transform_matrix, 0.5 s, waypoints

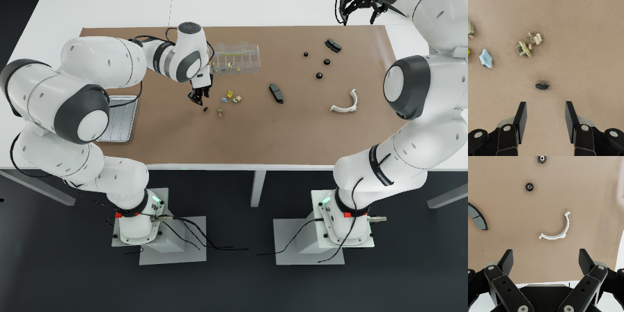R 520 -410 337, -6 -6 -100, -3 -100 6, 87. L 393 152 87, -1 0 -100, -86 51 1, 45. Camera -302 3 987, 43 2 -90, 1 -100 -2
right matrix: 0.997 -0.033 -0.065 0.520 -0.037 -0.998 -0.058 -0.410 -0.062 0.060 -0.996 0.337; gripper: 0.087
left matrix: -0.510 -0.860 -0.007 0.393 -0.860 0.510 0.004 0.152 0.000 0.008 -1.000 0.087; gripper: 0.045

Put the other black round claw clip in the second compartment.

right gripper: 0.088
left matrix: -0.522 -0.853 0.005 0.400 -0.853 0.522 -0.002 0.151 0.000 -0.005 -1.000 0.061; gripper: 0.046
